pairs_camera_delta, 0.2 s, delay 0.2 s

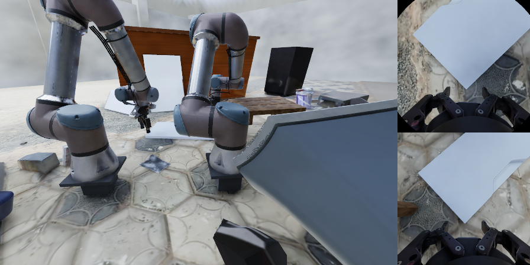R 115 -101 1251, -5 96 29, -64 -26 73, 88. L -349 -10 1071, 1 91 42, 63 32 -70, 87. Camera 479, 0 -92 -40

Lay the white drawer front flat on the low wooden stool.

R: position x=+2 y=+9 z=+5 rotation rx=+0.4 ry=+0.2 rz=-0.3 grip=-38 | L: position x=-1 y=+10 z=+2 rotation rx=+0.0 ry=-0.5 rz=-0.2 grip=-38
